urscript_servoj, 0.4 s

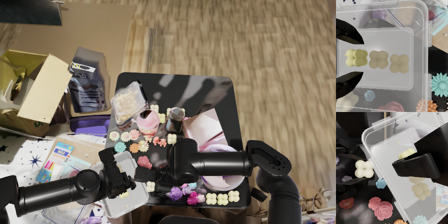R joints -85 -14 94 -106 -86 67 -6, 317 107 23, 1 34 -94, 100 -1 0, 45. L joints 77 107 56 -138 163 -6 72, 292 232 32, 0 0 -100, 48 -88 0, 64. Camera 59 42 1137, 49 2 -87, 5 -100 1
servoj([-1.4882, -0.2420, 1.6443, -1.8492, -1.5059, 1.1611, -0.1126]) # right
rq_move(135) # right
servoj([1.3507, 1.8678, 0.9768, -2.4140, 2.8493, -0.0986, 1.2534]) # left
rq_move(81) # left

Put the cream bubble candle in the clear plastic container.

servoj([-1.5055, -0.2847, 1.6358, -1.8867, -1.4839, 1.1445, -0.0630]) # right
rq_move(179) # right
servoj([1.3140, 1.8004, 1.0053, -2.4508, 2.8782, -0.0445, 1.2373]) # left
rq_move(78) # left
